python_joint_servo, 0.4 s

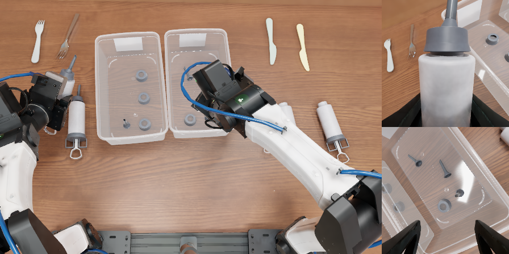R joints 36 93 73 -47 9 68, 327 -54 148, 41 9 -91, -50 -81 -30, 60. L joints 26 78 44 -11 31 40, 355 324 146, 76 -21 -62, -38 -91 -16, 43. Camera 22 35 892, 32 -4 -95, -1 -100 4
right.servo_j([0.633, 1.631, 1.278, -0.819, 0.162, 1.181])
right.gripper.move(0.060)
left.servo_j([0.459, 1.368, 0.761, -0.200, 0.544, 0.702])
left.gripper.move(0.043)

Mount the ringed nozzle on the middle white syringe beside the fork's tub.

right.servo_j([0.644, 1.829, 1.491, -0.977, 0.163, 1.436])
left.servo_j([0.536, 1.544, 0.924, -0.366, 0.456, 0.680])
left.gripper.move(0.036)
